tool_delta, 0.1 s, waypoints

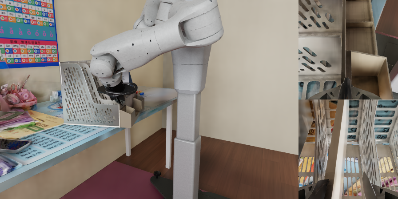R -173 97 1014, -60 80 3, -13 -6 -99, 33. L -118 207 834, 10 73 67, 99 0 -15, 4. Camera 306, 0 22 97, 100 0 0

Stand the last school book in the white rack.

R499499500500501501499 L500500500499500500496
